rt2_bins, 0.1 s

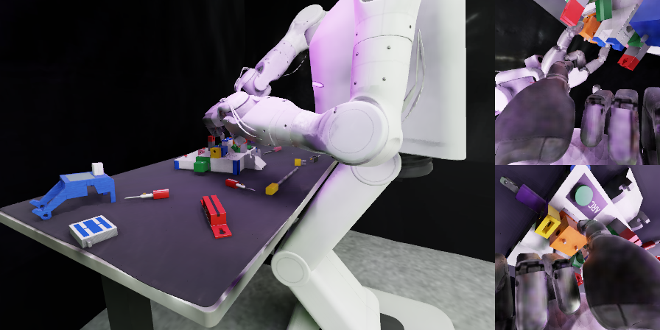R 481 -48 81, -13 -2 -99, -97 -19 14, 39, tips -41 -71 201, -39 -118 200, -18 -75 99, 1 -78 90, 19 -87 80. L 462 33 153, 31 -79 -52, 95 25 18, 53, tips -49 66 200, -48 129 200, -17 75 101, 3 76 93, 21 82 84. Camera -30 775 243, 47 -85 -26, -88 -48 0

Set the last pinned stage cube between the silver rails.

0 128 128 127 128 128 128 182 128 128 128 128 128 128 128 128 128 128 128 128 128 128 128 128 128 128 128 128 128 107 128 128 128 128 128 128 128 128 128 128 128 128 128 128 128
